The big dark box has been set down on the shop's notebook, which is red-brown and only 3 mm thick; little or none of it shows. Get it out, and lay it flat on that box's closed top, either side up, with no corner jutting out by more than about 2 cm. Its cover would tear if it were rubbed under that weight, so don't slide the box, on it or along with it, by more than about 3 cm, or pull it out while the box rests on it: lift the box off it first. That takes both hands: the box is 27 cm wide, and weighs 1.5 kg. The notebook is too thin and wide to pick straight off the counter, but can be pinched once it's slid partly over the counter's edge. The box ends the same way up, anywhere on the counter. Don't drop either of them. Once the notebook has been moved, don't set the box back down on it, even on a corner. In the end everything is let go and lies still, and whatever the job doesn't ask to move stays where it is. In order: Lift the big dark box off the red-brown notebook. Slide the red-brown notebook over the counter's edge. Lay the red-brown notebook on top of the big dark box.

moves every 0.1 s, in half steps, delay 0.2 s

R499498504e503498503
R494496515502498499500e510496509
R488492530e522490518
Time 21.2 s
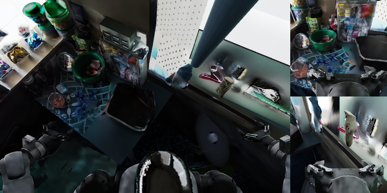C565 R628750325470559575592499538102e622712183 L397746328531558575593500462102e400717185

R479488544503496497500e535486527
R469484558505494495500e542482537
R458482570505492495500e550478547
R446482577505490497500e557474560
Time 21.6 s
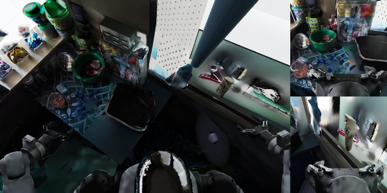C565 R625747334470557577592496539102e627710188 L397746328531558575593500462102e400717185

R434482583505490497500e559472570
R423486586505490497500e560472581
R407490586504490499500e559472593
R393494585504490501500e555474604
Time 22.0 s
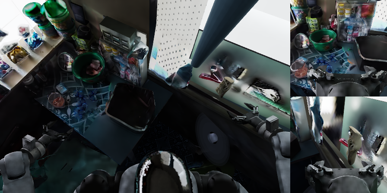C565 R613743352467554577590492544102e639705202 L397746328531558575593500462102e400717185

R378500577502488500500e550476615
R368508568500488502500e544478624
R358516558497488503500e535484632
R349526545495490503500e523488640
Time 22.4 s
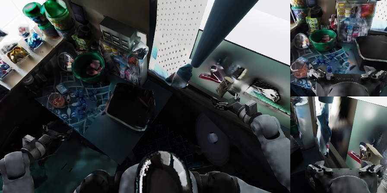C565 R590743369462552576587492548102e649700225 L397746328531558575593500462102e400717185

R342536529493490502500e512494643
R339542510489488503500e499500644
R341546494487490501500e487506645
R347550479486490499500e475512642
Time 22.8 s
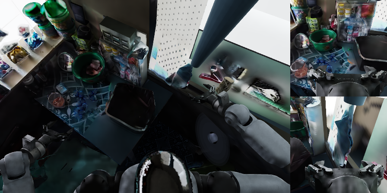C565 R560749377457555572585497553102e652699254 L397746328531558575593500462102e400717185

R347554460484488498500e464518637
R356556448484490496500e453522631
R366554434484488496500e445526622
R377552422483488494500e438530610
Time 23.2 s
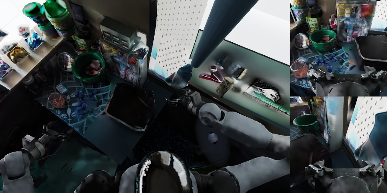C565 R531760371456563563582501557102e645702281 L397746328531558575593500462102e400717185

R393550416484488490500e431532603
R400542412486486490500e428532591
R415536411488488491500e429532579
R428530414490488489500e430530567
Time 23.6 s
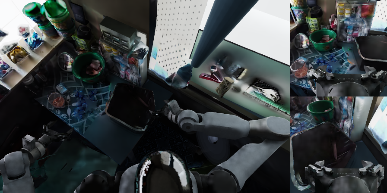C565 R509771355456573552578502562102e632707303 L397746328531558575593500462102e400717185

R440526419490488489500e432528557
R450520428492488492500e441524545
R462514439494490492500e450522535
R471510450495492495500e458518527
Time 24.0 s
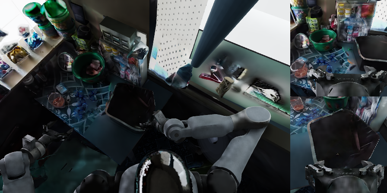C565 R497777339458580544573501568102e619713315 L397746328531558575593500462102e400717185

R479506462497494497500e469512517
R489504477e481508510
R495502488e491504504
R499502496
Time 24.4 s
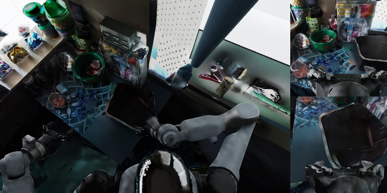C565 R493778332459582541571500570102e613715319 L397746328531558575593500462102e400717185

R499502496
hold
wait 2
L501500502e497500503
L501500511501504502500e487498511
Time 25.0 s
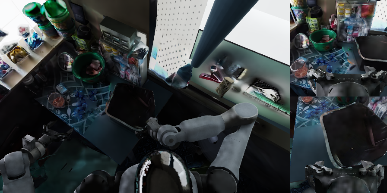C565 R493779331459582541571500571102e612716320 L396746328531558575593500462102e398716186

L504502524501512502500e471494524
L506504534503516505500e458490537
L505504545502518507500e451488548
L512508552502524509500e442484560
L518510562503528511500e436480575
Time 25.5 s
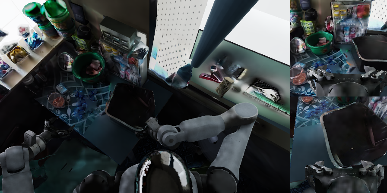C565 R493779331459582541571500571102e612716320 L399747334537558572588504452102e391715193

L523514567503532511500e435478587
L530518571503536513500e436474600
L533522576502538515500e441470613
L540524578502542517500e447466625
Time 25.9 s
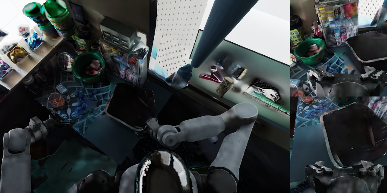C565 R493779331459582541571500571102e612716320 L405749348549560563573513432102e379710211

L547530577502544519500e456462635
L552534575501546521500e469460643
L556538572501548523500e482458648
L559540570500548525500e498456652
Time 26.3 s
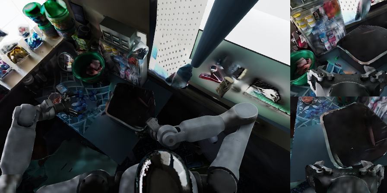C565 R493779331459582541571500571102e612716320 L418755363559567546543522413102e370702239

L560544564500550527500e512456653
L561542562502552527500e528454653
L554540557501550529500e544454647
L553538552501550531500e556456640
